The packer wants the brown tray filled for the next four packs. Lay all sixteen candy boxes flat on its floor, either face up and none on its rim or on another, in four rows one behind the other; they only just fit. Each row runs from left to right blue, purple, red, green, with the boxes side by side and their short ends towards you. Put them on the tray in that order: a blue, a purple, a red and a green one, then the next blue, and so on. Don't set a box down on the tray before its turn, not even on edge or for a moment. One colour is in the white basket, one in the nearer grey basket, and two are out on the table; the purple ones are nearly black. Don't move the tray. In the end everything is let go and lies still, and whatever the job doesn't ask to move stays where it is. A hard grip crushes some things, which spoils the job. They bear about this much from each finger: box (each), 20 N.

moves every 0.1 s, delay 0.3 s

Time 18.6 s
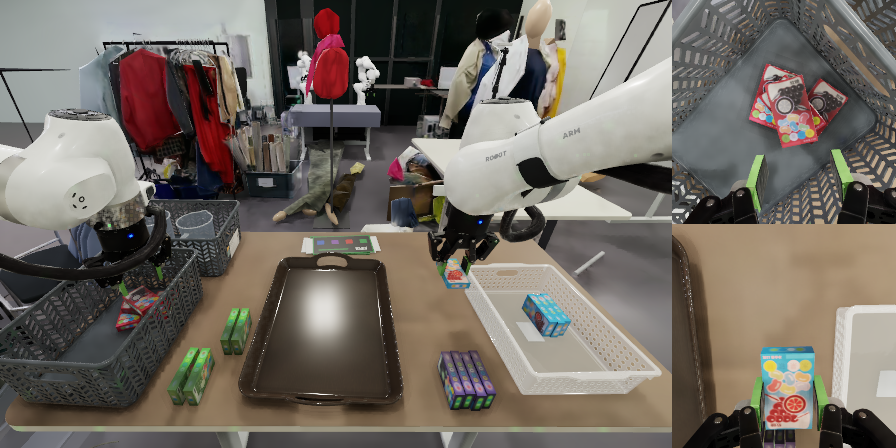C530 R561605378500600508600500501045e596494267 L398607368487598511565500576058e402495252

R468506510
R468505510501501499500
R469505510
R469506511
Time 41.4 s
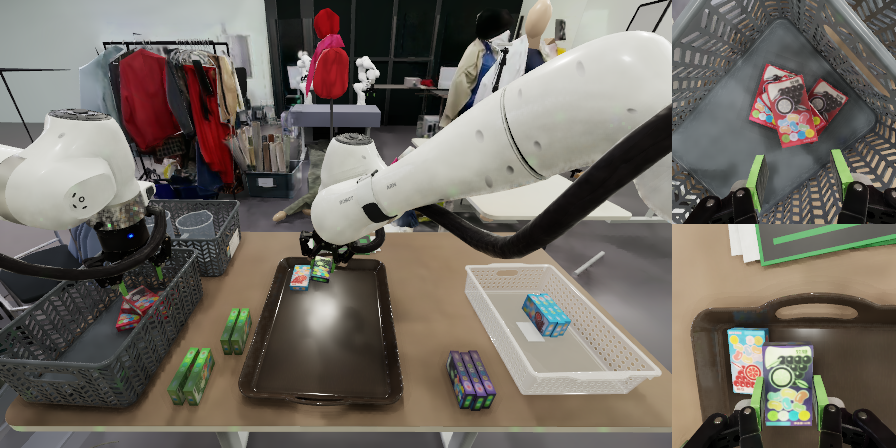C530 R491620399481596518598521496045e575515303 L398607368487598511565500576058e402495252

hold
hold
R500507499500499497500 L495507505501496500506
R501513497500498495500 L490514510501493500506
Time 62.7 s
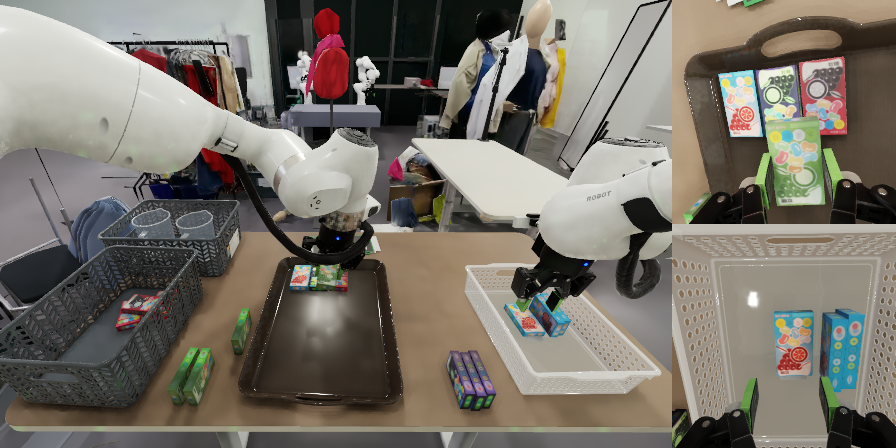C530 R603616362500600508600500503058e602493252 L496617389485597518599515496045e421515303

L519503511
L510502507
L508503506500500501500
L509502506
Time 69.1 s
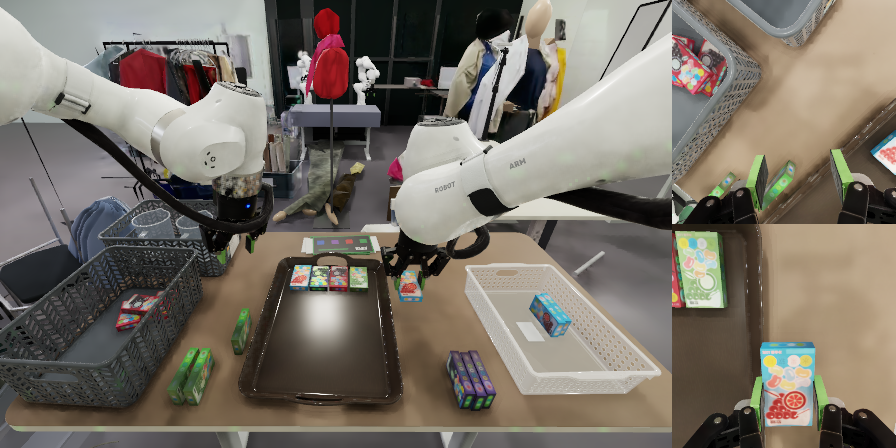C530 R537612373500600508600500500045e591496273 L442599383480597510570508571058e405498274

R468505505 L473491490501491499500
R468506505500501500500 L472491491501491499500
R468505505 L472492490501491499500
R468505505 L472493490500491499500
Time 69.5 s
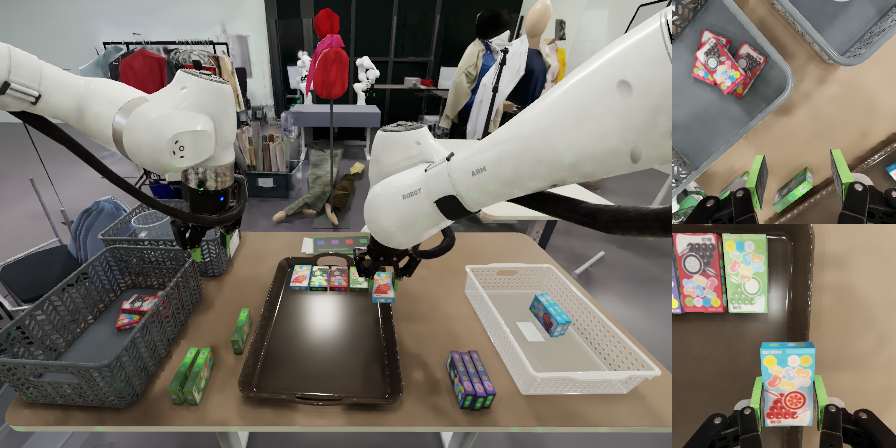C530 R524614374500600508600500499045e587499281 L431595380480598508561506579058e403496267

R468504505500501499500 L471498490500490498500
R468505506 L471502490500489498500
R468505506 L473510491501488498500
R468505506500501499500 L476514492502488499500
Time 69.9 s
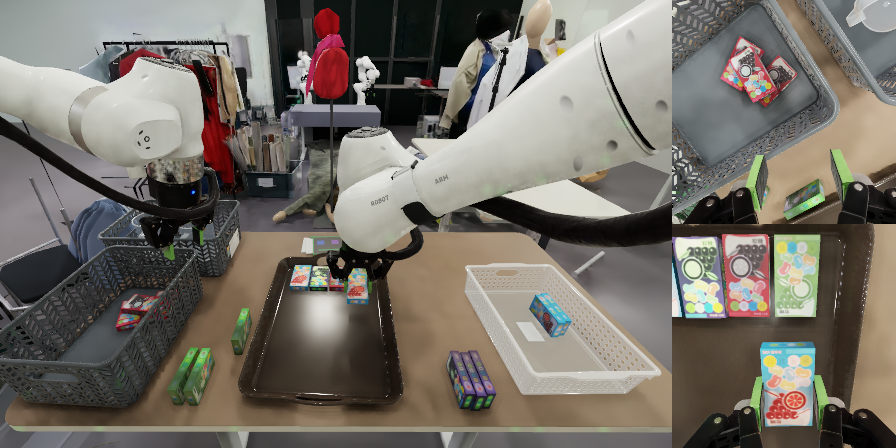C530 R510616375500600508600500499045e582503288 L419591376480598507549504587058e401495261

R468504505 L480521493501489499500
R468504505 L482524494501490499500
R482503504 L491515497501495499500
R485502505501501500500 L494515498501496499500
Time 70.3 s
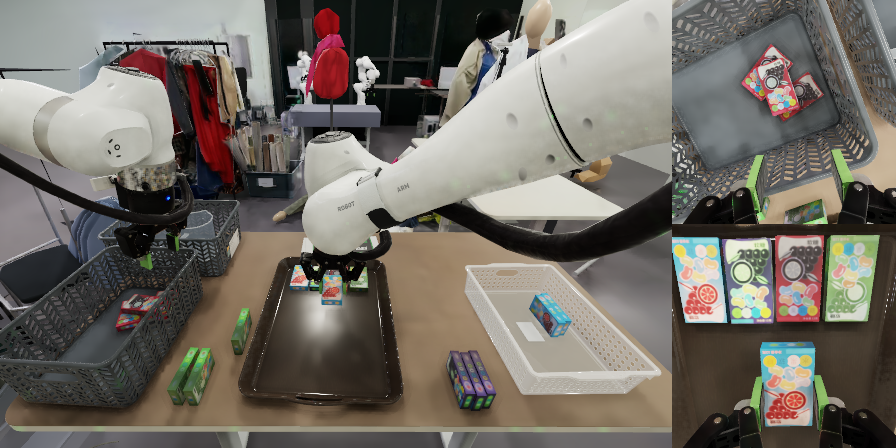C530 R496618377500600508600500498045e577509294 L408596373481598504533502594058e400495258

R484501505 L494515498500494500500
R478503504 L492519497500494500500
R488504503 L496512500
R493501504 L497507499501498500500
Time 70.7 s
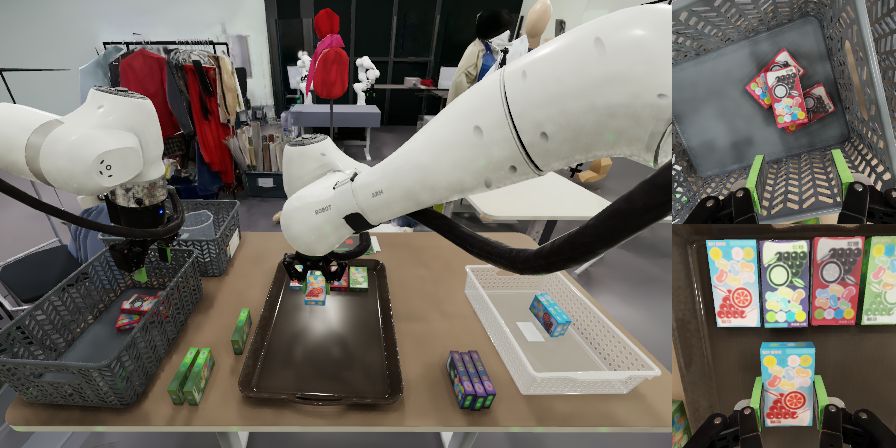C530 R488620378500600508600500497045e572513298 L403602372482598504523501597058e399495259

R493499503 L496507498500497500500
R489501502 L496510498500497499500
R492502503 L497509499
R494501503500501499500 L498507499501498500500
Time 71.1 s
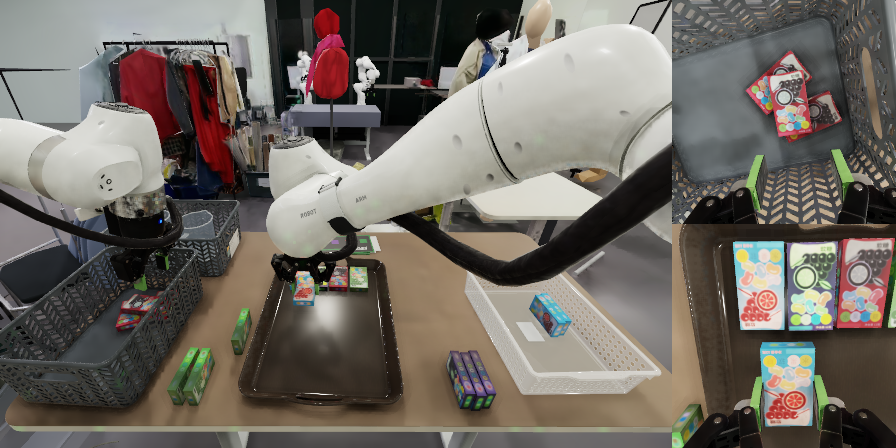C530 R482621379500600509600500497045e569516300 L401607372482598503518500598058e399495261

R494500502 L498507498
R492500502 L497507499500498500500
R494501503 L497507499
R498501503 L499504500
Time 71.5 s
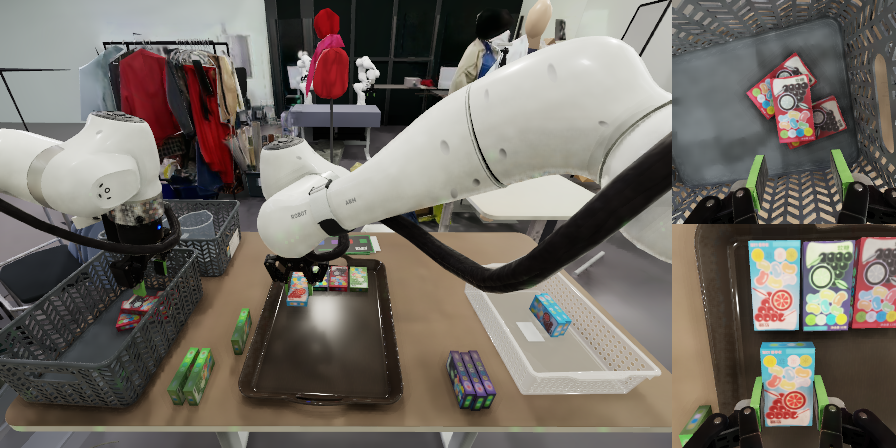C530 R478621379501600508600500497045e566519301 L400610371482598503515500599058e399495262

R500500502
hold
hold
hold
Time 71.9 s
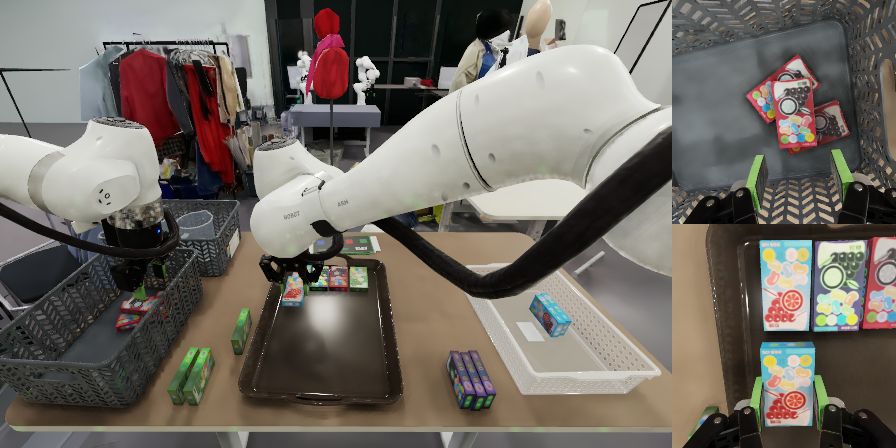C530 R476622379501600508600500496045e565520302 L399612371482598503514500599058e399495263

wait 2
R499506499
R499512497
R499515498
R500513500
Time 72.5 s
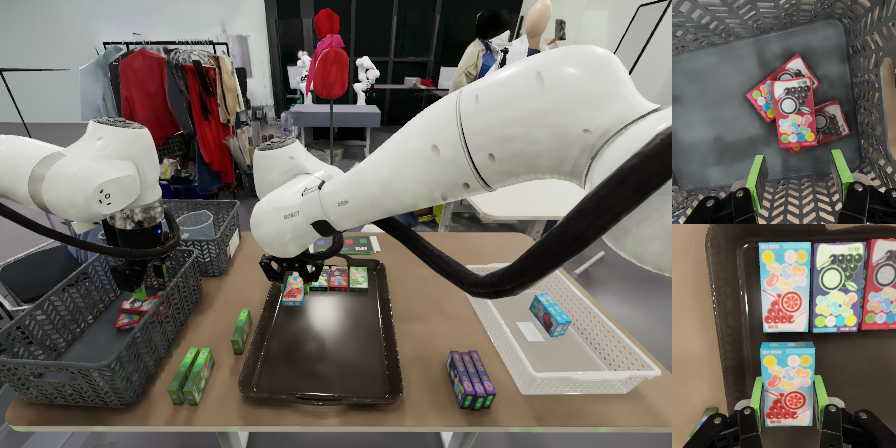C530 R476622379501600508600499496045e565521302 L400612371482598503514500599058e399495263

R501510501
R500510500
R500506502
R500502504
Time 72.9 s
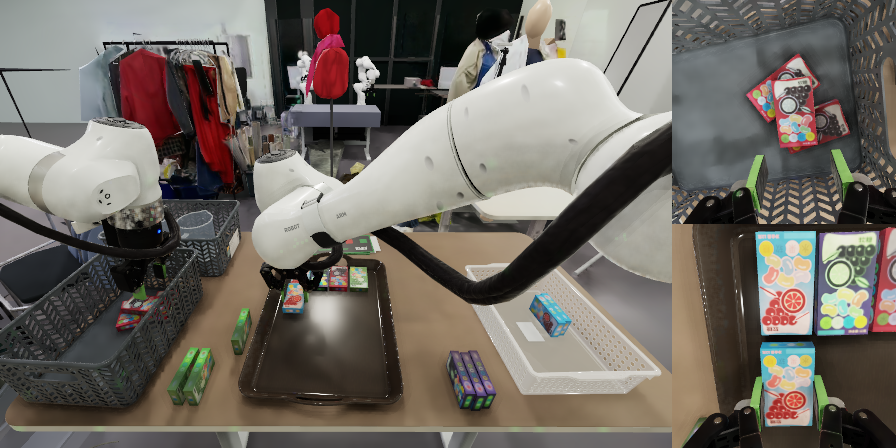C530 R476627379501600508600499496045e564522303 L400612371482598503514500599058e399495263

R500499504500500501507
R500501501500499500507
R500501500500499500505
hold
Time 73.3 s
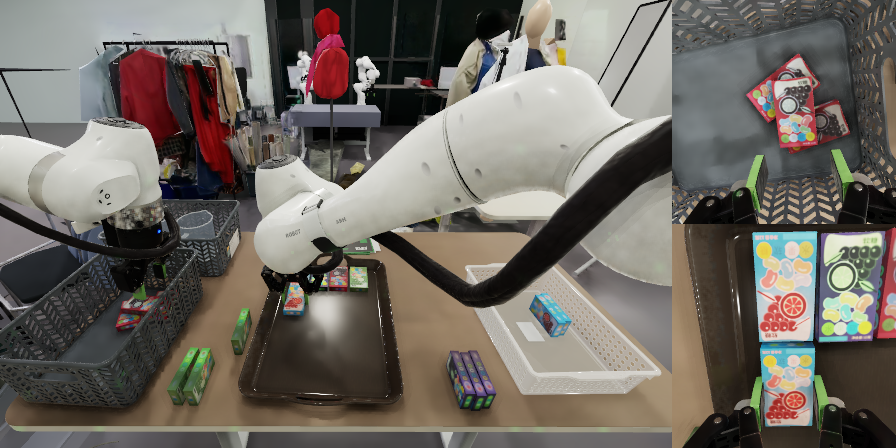C530 R476629380501600509600499496046e564523303 L400612371482598503514500599058e399495263

R503490498500500500506
R507481496500500500506
R518480487
R526487481500499501500
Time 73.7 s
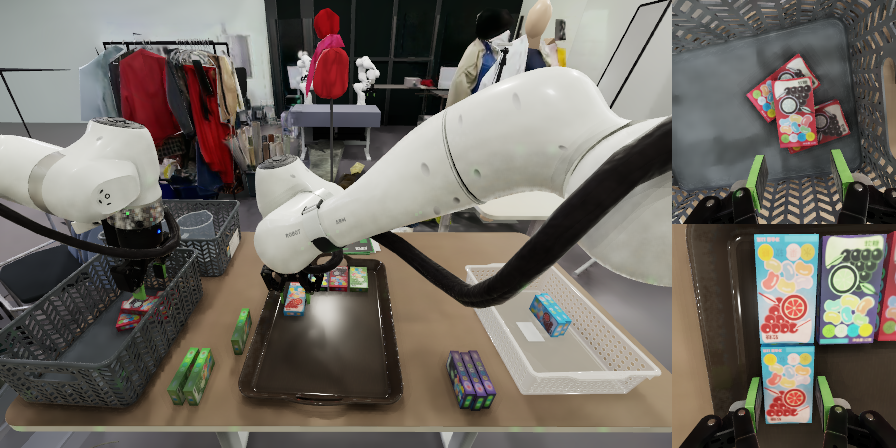C530 R476629380501600509600499497053e564522303 L400612371482598503514500599058e399495263

R530495479
R529495480
R529495479501500500500
R529495479
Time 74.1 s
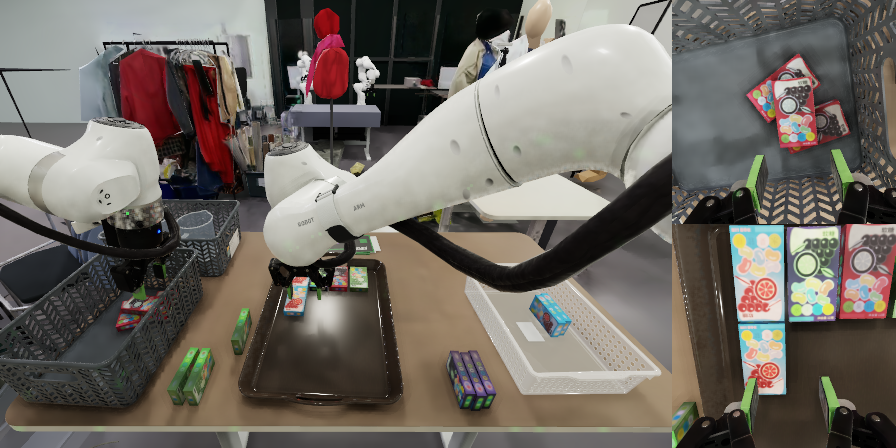C530 R484622375501600509600499497058e569515297 L400612371482598503514500599058e399495263

R529496479
R529497480501499501500
R529497480
R530497479
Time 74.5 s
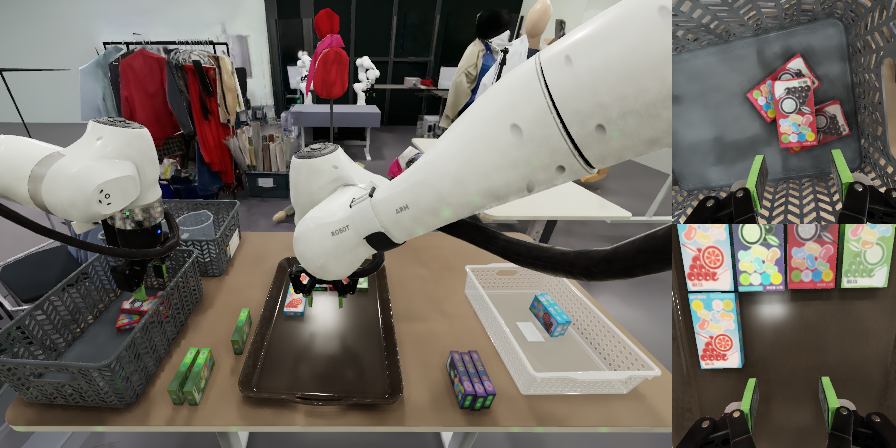C530 R496620367502599510600499497058e577506288 L400612371482598503514500599058e399495263

R530496480
R529497480501499501500
R529498479
R529497479
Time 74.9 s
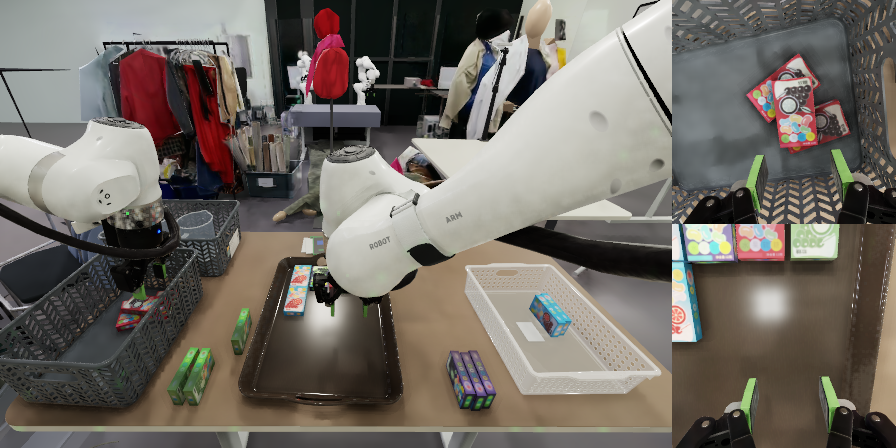C530 R510618359501599511600499498058e584499277 L400612371482598503514500599058e399495263

R530496481
R529496481501500500500
R530497480
R529497480502499501500
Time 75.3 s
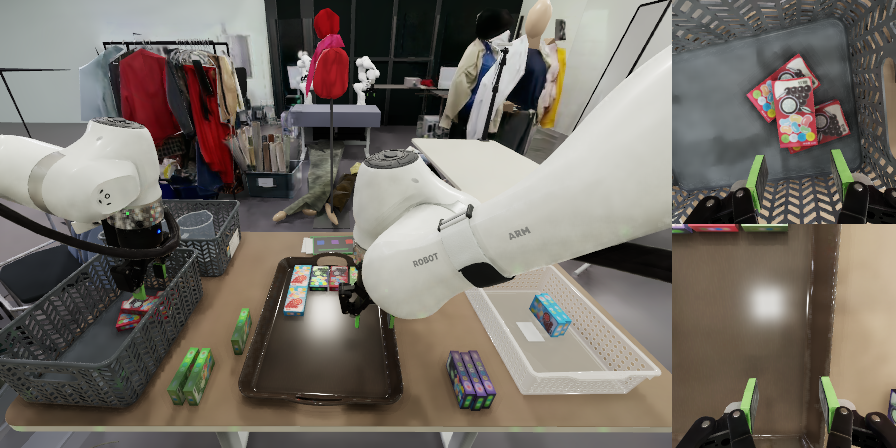C530 R520617351501599512600499498058e589495266 L400612371482598503514500599058e399495263

R529497481
R529498480
R529497479
R529496480501500500500
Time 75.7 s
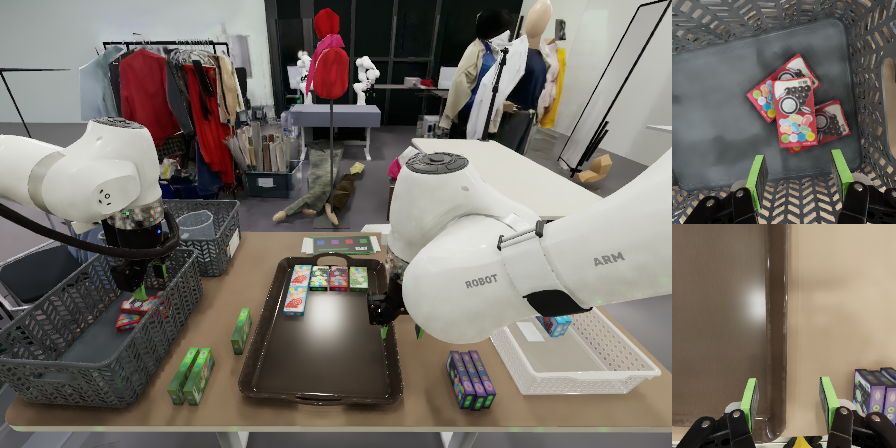C530 R532615344501599514600499499058e596493253 L400612371482598503514500599058e399495263

R530496479
R529497479
R517499487
R515499489501499501500
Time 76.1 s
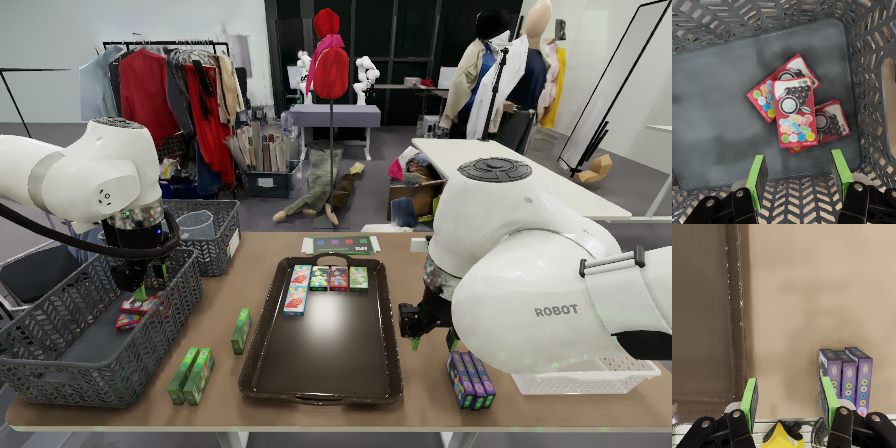C530 R544614336501599515600499499058e603494241 L400612371482598503514500599058e399495263

R515499489
R520498487
R511499491
R507500493
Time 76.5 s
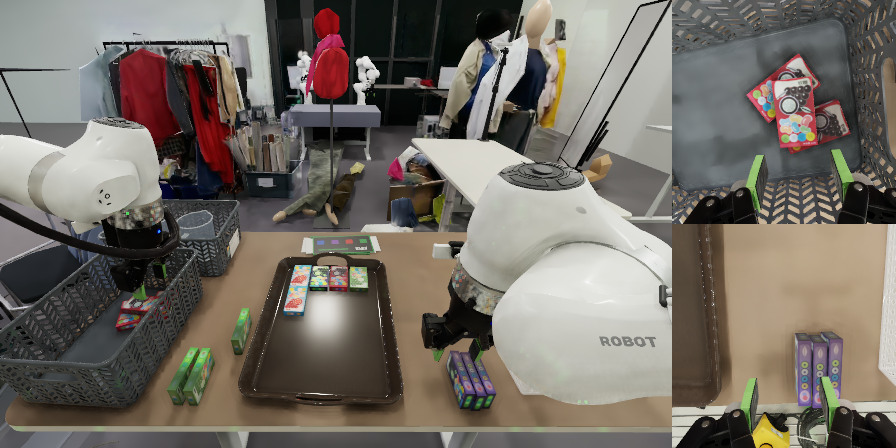C530 R552613331501599516600499499058e608496231 L400612371482598503514500599058e399495263

R508500494
R510499493
R508499493
R506500494
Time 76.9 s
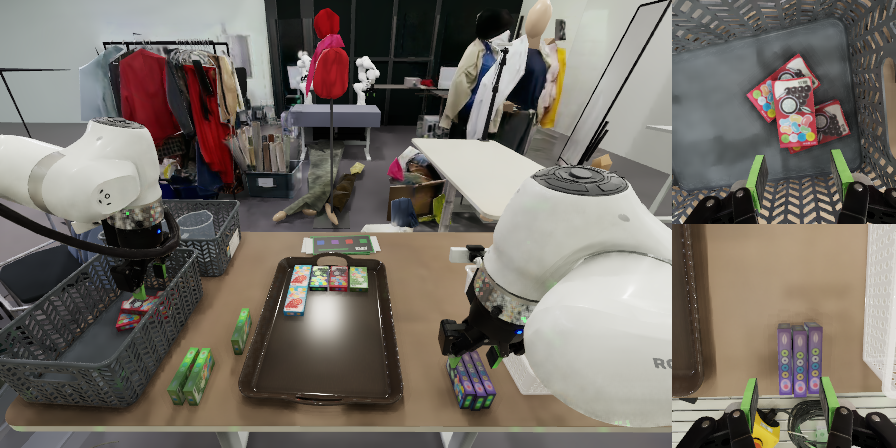C530 R557612328501599516600499499058e613499224 L400612371482598503514500599058e399495263

R506500495
R507500495
R507500495501499500500
R504500496
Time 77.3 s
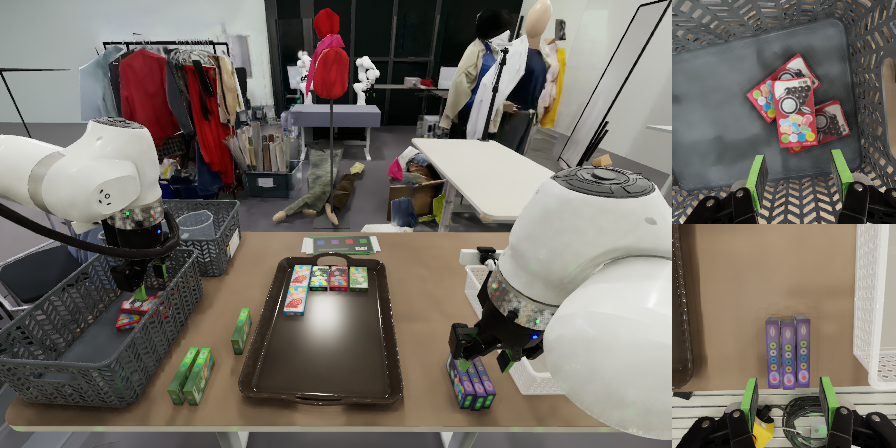C530 R560612326501599517600499499058e615501220 L400612371482598503514500599058e399495263

R502501498
hold
hold
hold
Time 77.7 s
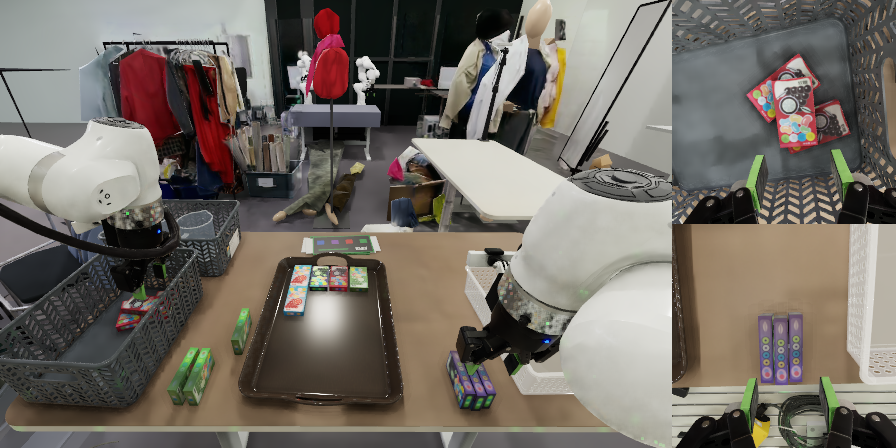C530 R562611324500598517600500500058e616502217 L400612371482598503514500599058e399495263

hold
R502506507500500496500
R504511514500500492500
R504516518500501490500
R504516517500501490500
R503514510500500494500
R501512505
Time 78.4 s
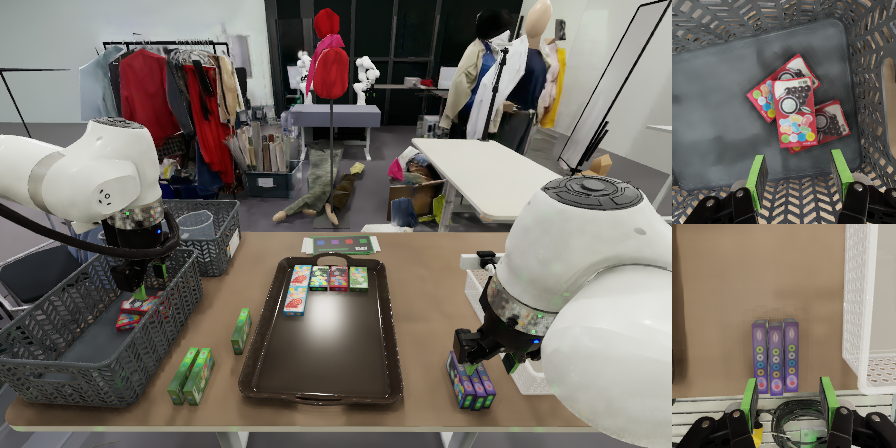C530 R563615327508598517600492500058e612500222 L400612371482598503514500599058e399495263

R501507501
R501505500
R500503500
R500504500
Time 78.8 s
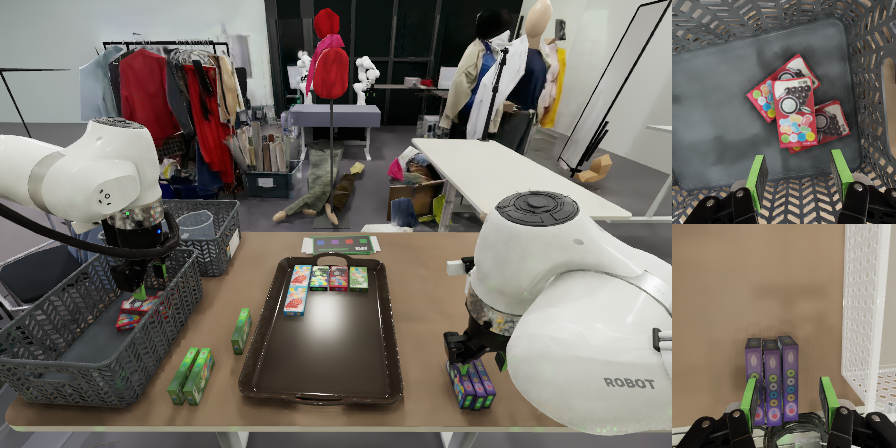C530 R564620331514598516599485500058e604496231 L400612371482598503514500599058e399495263

R498504500
R497504500
R489504500
R482504499
R477503499
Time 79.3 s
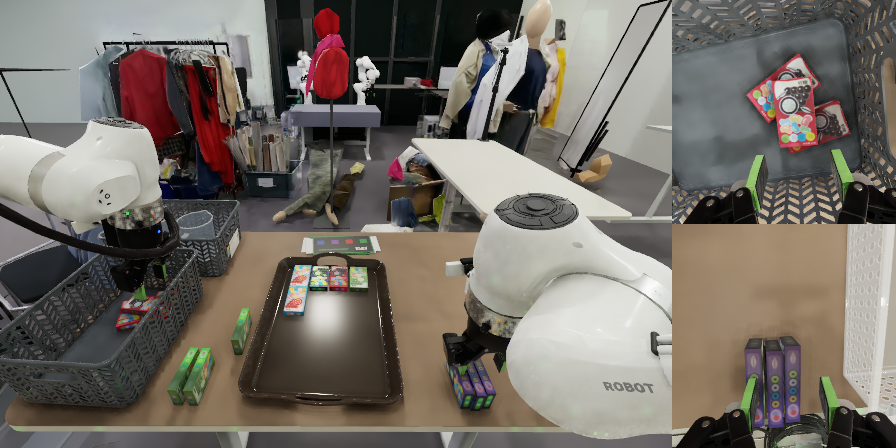C530 R563620331514597517599485500058e604496232 L400612371482598503514500599058e399495263

R477501498
R487498500
R491495495500501503500
R493494491500501506500
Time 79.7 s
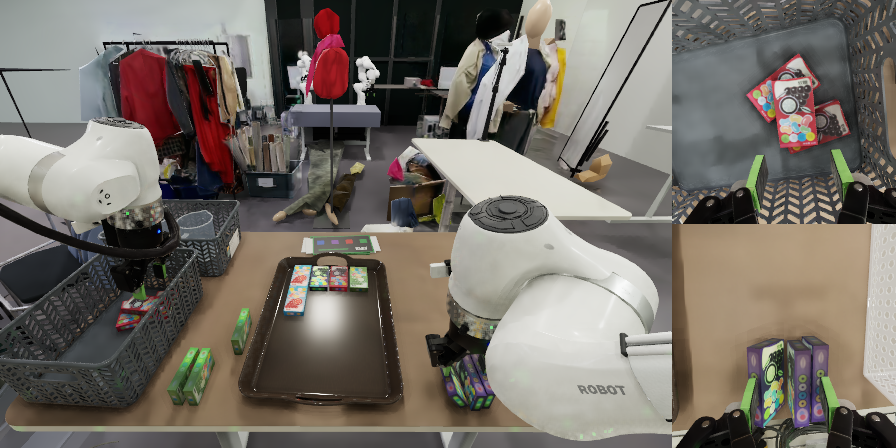C530 R555621331514597517599485500058e602495235 L400612371482598503514500599058e399495263

R493493491500499506500
R495495492500499504500
R495497495500500504500
R494496494500500504500
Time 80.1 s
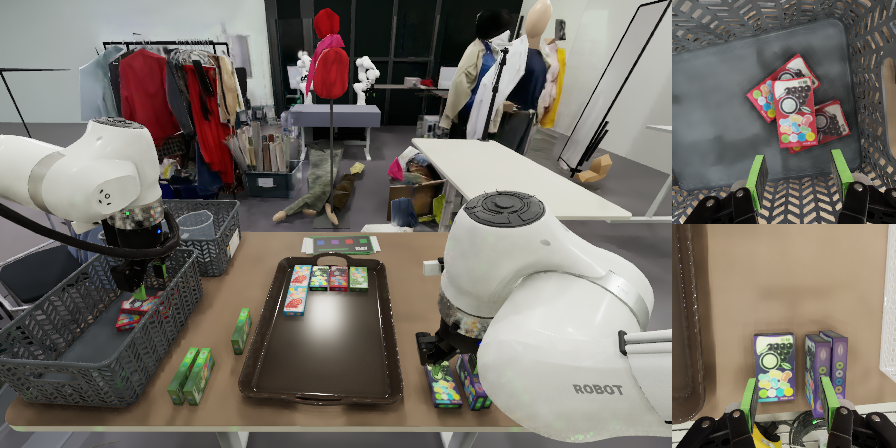C530 R551619329510598517600490500058e602495235 L400612371482598503514500599058e399495263

R496496494500500504500
R496496494500500504500
R495497495500500503500
R496497495500500503500
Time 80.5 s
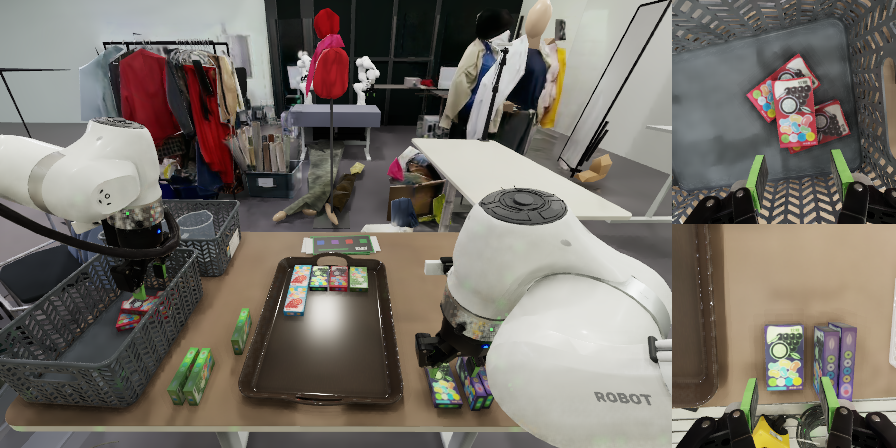C530 R549617327505598517600495500058e606496232 L400612371482598503514500599058e399495263

R498498497
hold
hold
hold
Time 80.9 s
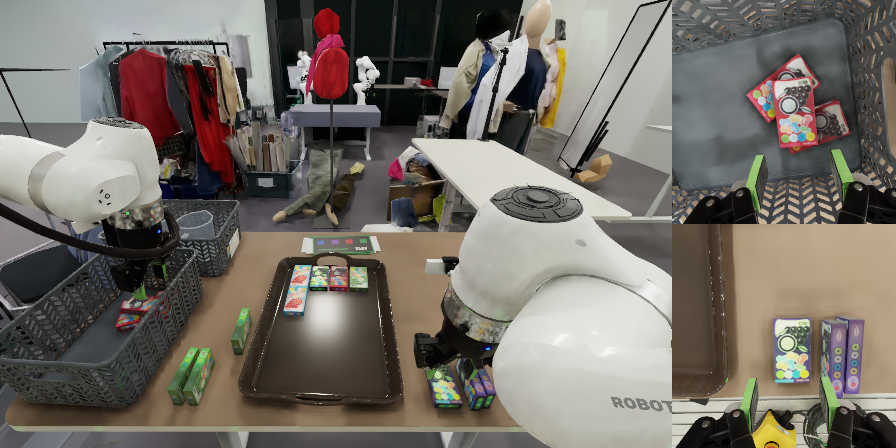C530 R547616326501598518600499500058e608496230 L400612371482598503514500599058e399495263

hold
hold
hold
hold
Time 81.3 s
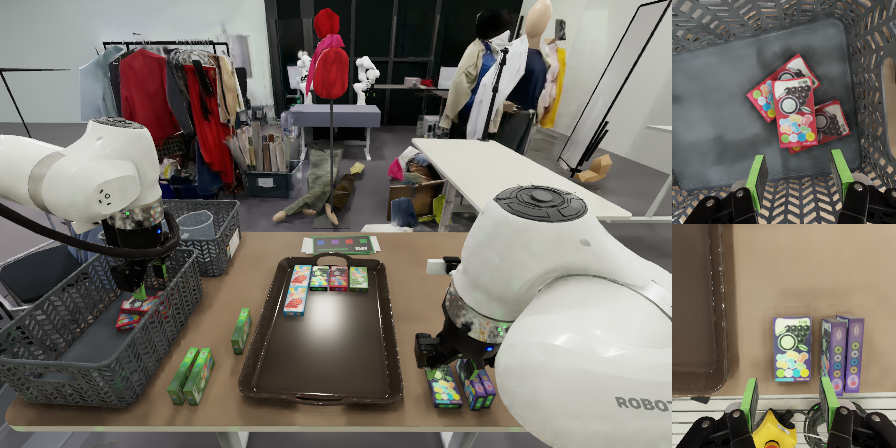C530 R547616325500598517600500500058e607496231 L400612371482598503514500599058e399495263

hold
R500506507500500500506
R500511514500500500506
R500520516
R500522514
R499522506
R500520503
R500517500
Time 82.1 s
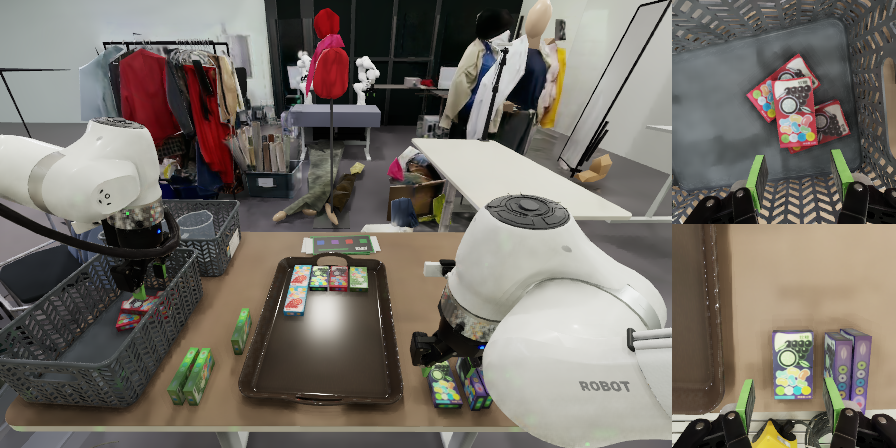C530 R547622330500599517600500500064e604495236 L400612371482598503514500599058e399495263

R500513501
R500506502
R500502502
R500500501500501499480
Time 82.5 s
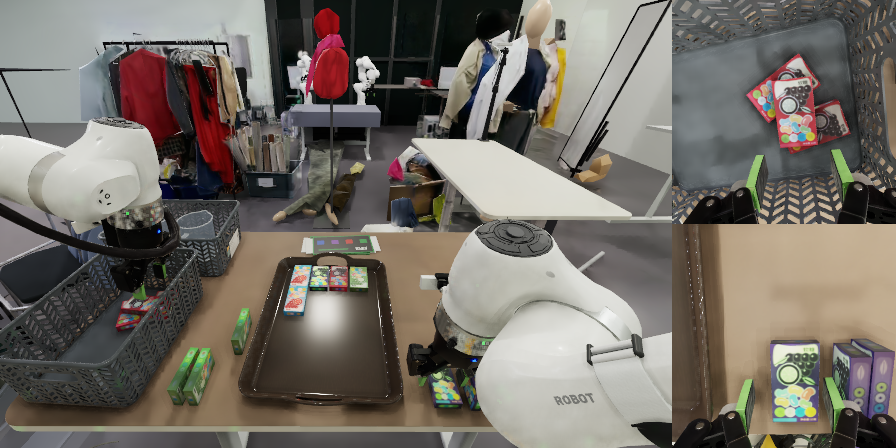C530 R547629330500599517600500500064e599493244 L400612371482598503514500599058e399495263

R500500501500501499480
R500500501500500500484
R500500501500500500494
hold
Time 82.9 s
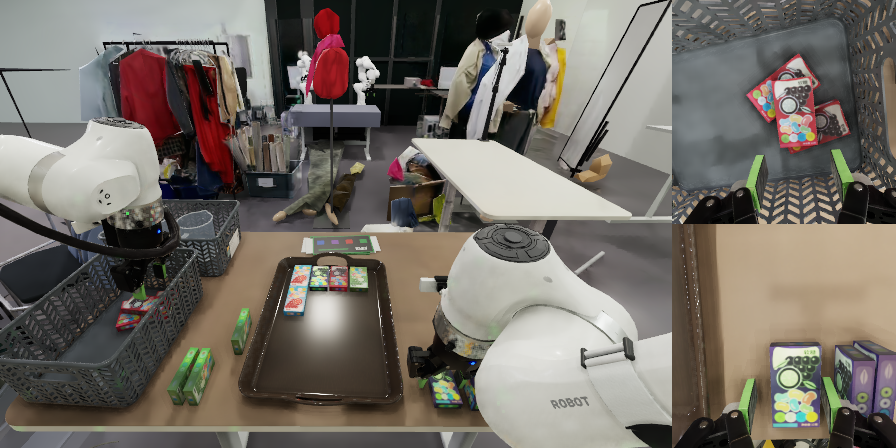C530 R547630330500599517600500499056e598493245 L400612371482598503514500599058e399495263

hold
R498489502
R496479503
R488472509499500502500
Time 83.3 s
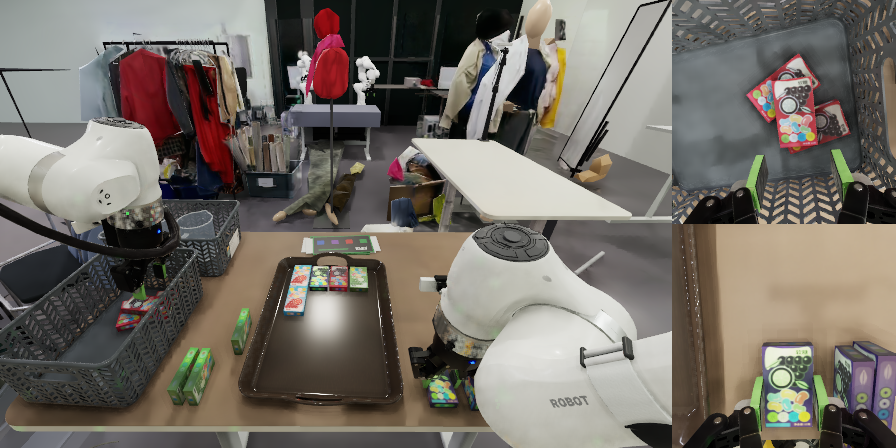C530 R547630331500598517600500499045e599493245 L400612371482598503514500599058e399495263

R482474513499500503500
R478482519499500503500
R477486519499501503500
R476491520500501503500
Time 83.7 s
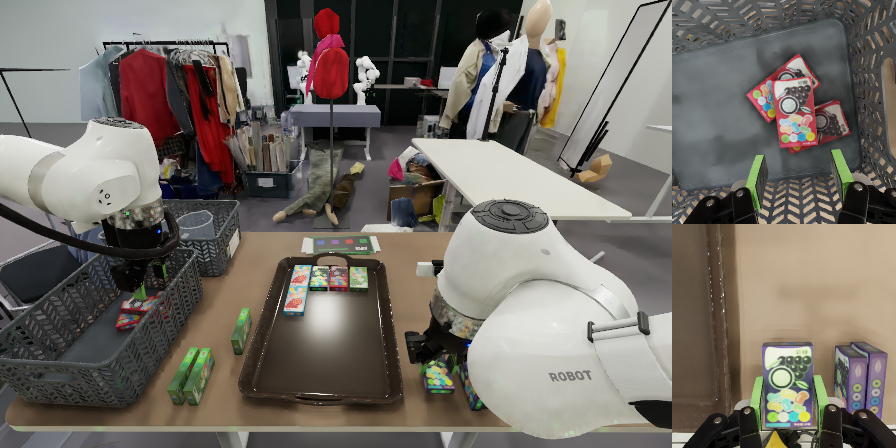C530 R543622333499598518600501499045e600494242 L400612371482598503514500599058e399495263

R476493521500500503500
R475497521
R475499522500501502500
R474501522500501502500
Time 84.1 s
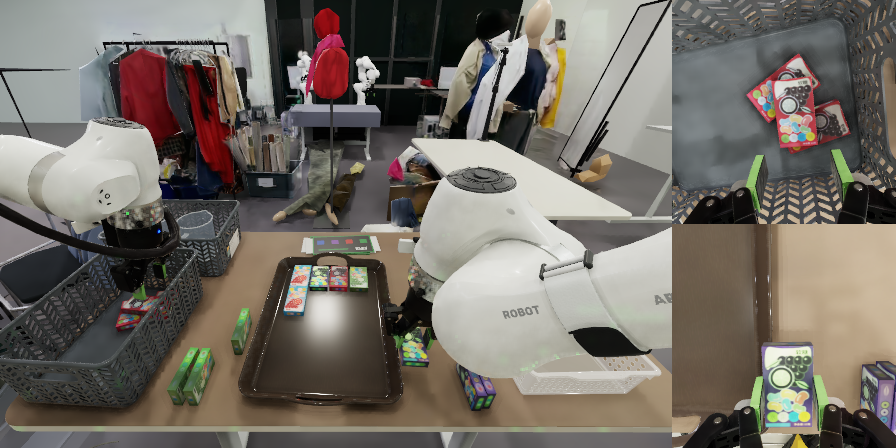C530 R534616342494598517600506498045e598493249 L400612371482598503514500599058e399495263

R475501522500500502500
R475501522500500502500
R475501523500501503500
R475502522
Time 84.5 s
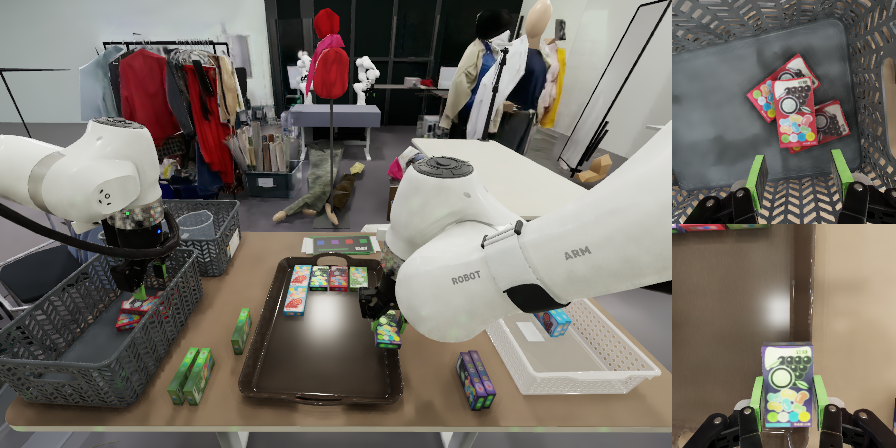C530 R523616350491598517600509498045e593494260 L400612371482598503514500599058e399495263

R474502522501500502500
R474501522501500502500
R475501522500500502500
R475501522500500502500
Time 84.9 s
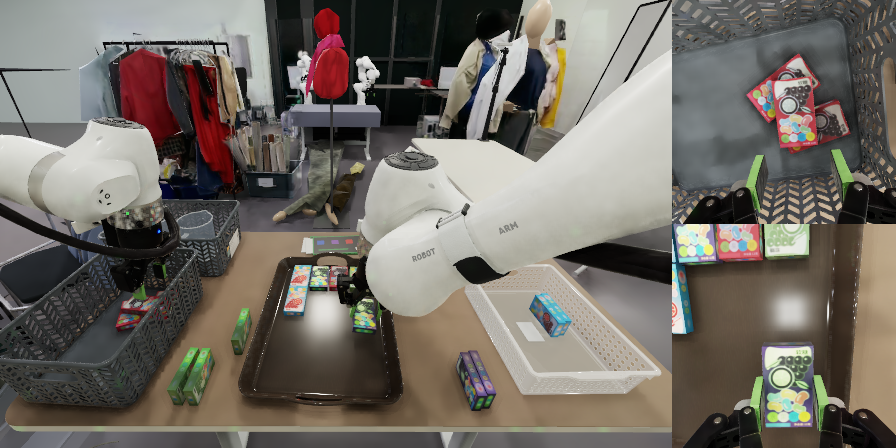C530 R513617359488598517599513497045e588496271 L400612371482598503514500599058e399495263

R474501522500501502500
R477501520
R481501516500500501500
R484500513
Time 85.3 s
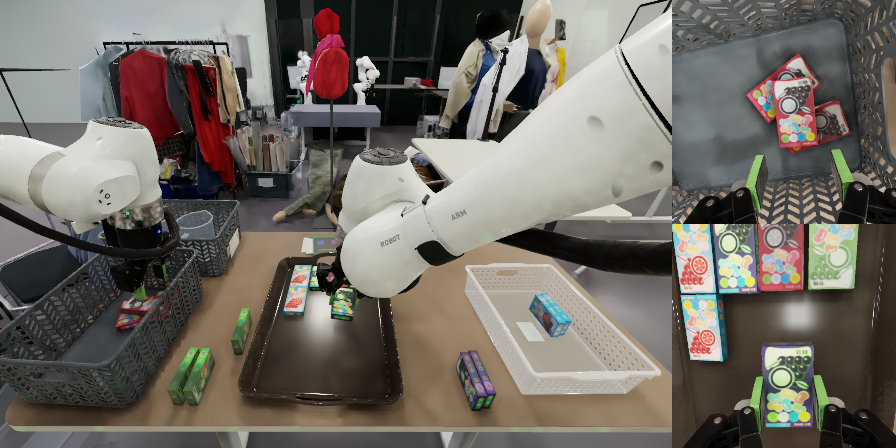C530 R502618369485597518599516497045e584500281 L400612371482598503514500599058e399495263

R492500507
R493500506500500501500
R493500506
R492500507
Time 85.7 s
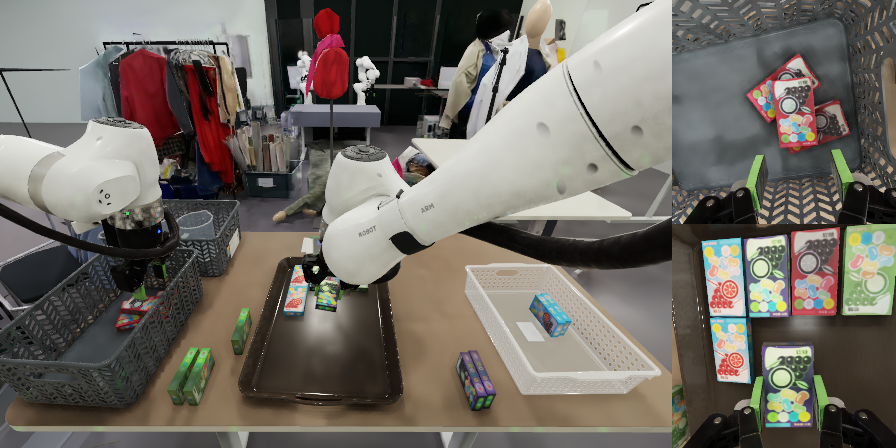C530 R495619375483597518598518497045e580504288 L400612371482598503514500599058e399495263

R493500506
R494499505500500501500
R494499505
R494501504
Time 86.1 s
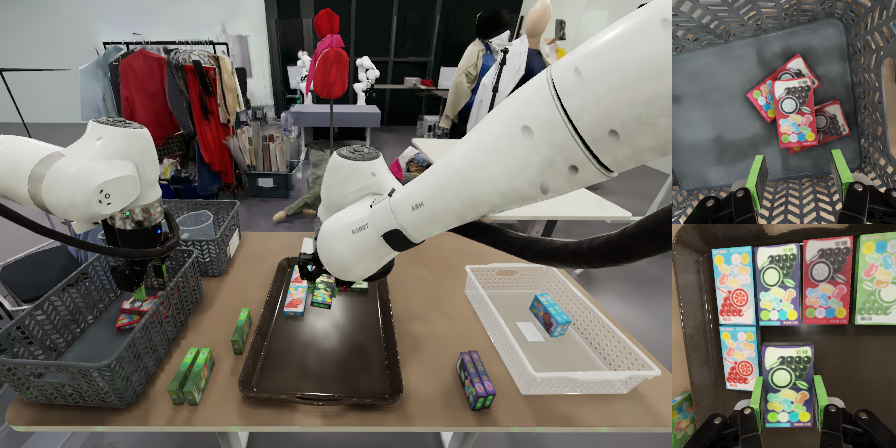C530 R492619377482597518598519496045e579506290 L400612371482598503514500599058e399495263

R494500505
R497499503
hold
hold
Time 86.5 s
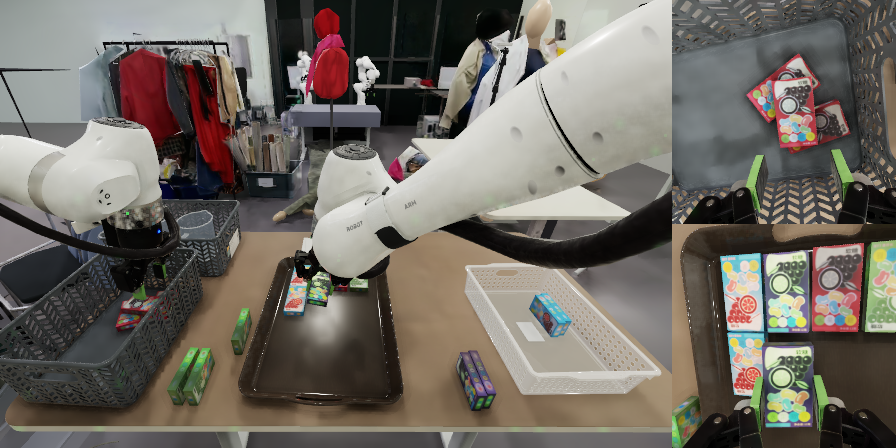C530 R490619379480597517598521496045e578507292 L400612371482598503514500599058e399495263

hold
R501506497 L493506500500500500506
R501513495 L486513499500500500506
R501517496 L479520500501500500505
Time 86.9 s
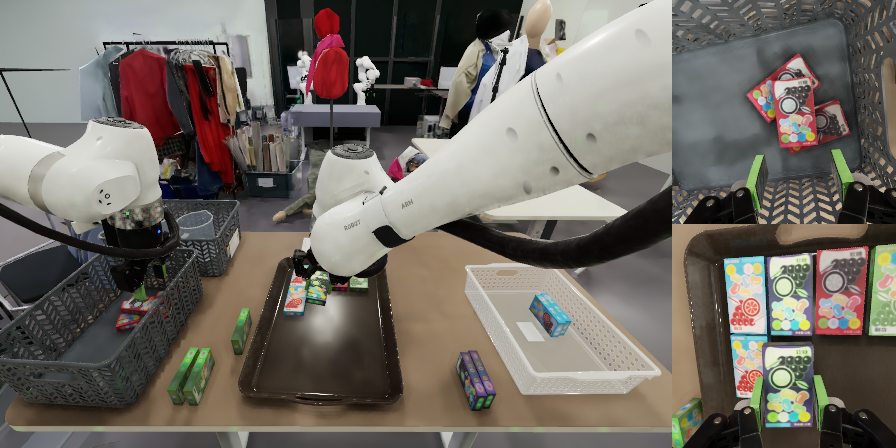C530 R489619380481597517598520496045e577507293 L400612371482598503514500599058e399495263

R500515499501500500500 L479523501
R500511501 L486520501
R499510500 L493518501
R498507502 L499515502
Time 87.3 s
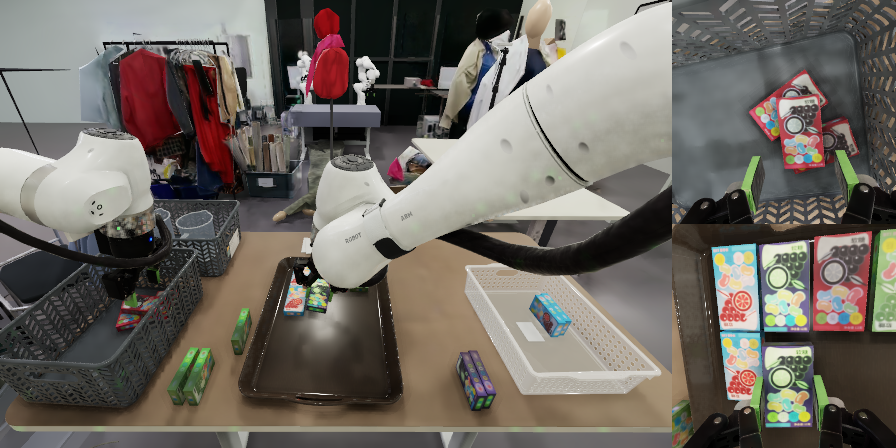C530 R490624378481597517598520496045e577508293 L394618370483598503513500599064e398496265

R497503505 L499514501
R497500504500500500507 L499508501
R498500502500500500507 L499503501
R500501500500500500505 L499500501500500500480
